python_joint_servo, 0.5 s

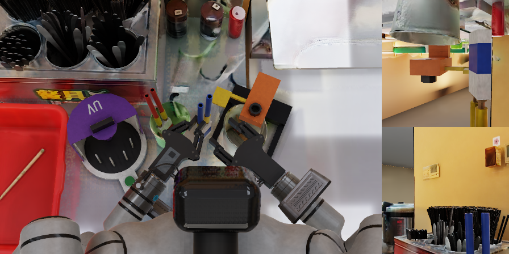R joints -36 95 -132 -122 -36 -26 44, 249 -31 278, 69 72 -1, 72 -69 -1, 49. L joints 15 -97 158 103 -40 40 -153, 279 21 255, 78 -61 12, 62 79 0, 11. Camera -62 38 1220, 33 0 -95, -1 -100 0
right.servo_j([-0.634, 1.656, -2.305, -2.122, -0.635, -0.460, 0.764])
right.gripper.move(0.049)
left.servo_j([0.269, -1.686, 2.757, 1.803, -0.700, 0.707, -2.669])
left.gripper.move(0.011)

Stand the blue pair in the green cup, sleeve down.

right.servo_j([-0.440, 1.678, -2.399, -2.210, -0.716, -0.149, 0.870])
right.gripper.move(0.050)
left.gripper.move(0.000)
